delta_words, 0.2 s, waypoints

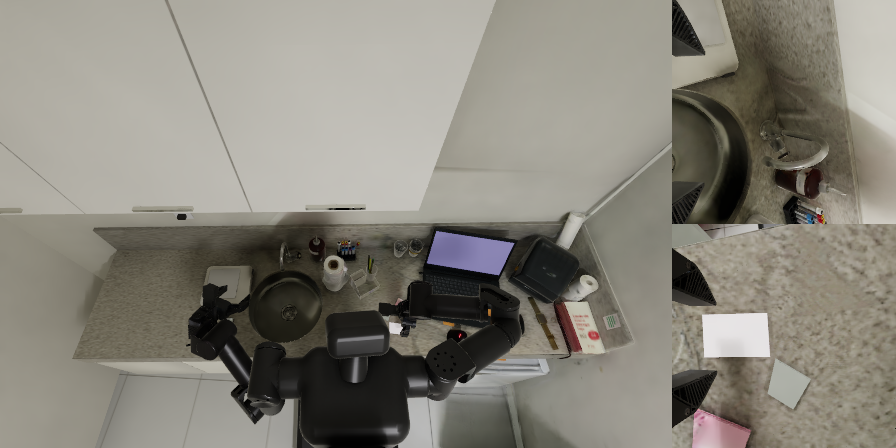R 283 1410 373, 2 100 0, 15 0 99, 58. L -404 1244 475, 32 59 74, 93 -5 -36, 103. Camera 1460, -1 84 54, 100 1 0

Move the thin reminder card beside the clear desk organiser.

R right 4 up 1 near 3 ccw 1 open 1
